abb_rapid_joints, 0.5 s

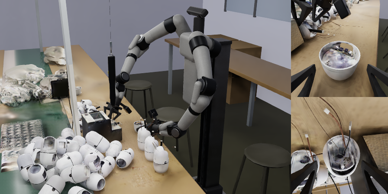R joints -56 32 -83 -82 -76 -13 -28, 493 -71 62, 47 20 -86, -11 98 17, 76. L joints -26 47 -84 -78 31 -45 -8, 322 44 35, 40 -89 -23, -91 -41 -1, 89. Camera 930 1692 857, -33 -88 -34, -94 35 0
T_ROB_R: MoveAbsJ [-55.7,32.3,-83.1,-81.8,-75.7,-13.2,-27.9], vmax, fine, tool0;
T_ROB_R: g_MoveTo 76.2;
T_ROB_L: MoveAbsJ [-26.0,46.7,-84.3,-77.6,30.6,-45.3,-7.8], vmax, fine, tool0;
T_ROB_L: g_MoveTo 89.1;

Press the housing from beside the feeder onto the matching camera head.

T_ROB_R: MoveAbsJ [-54.2,30.9,-82.8,-79.8,-76.7,-12.9,-27.4], vmax, fine, tool0;
T_ROB_R: g_MoveTo 75.7;
T_ROB_L: MoveAbsJ [-25.8,44.9,-83.7,-76.9,30.8,-43.8,-7.6], vmax, fine, tool0;
T_ROB_L: g_MoveTo 90.0;
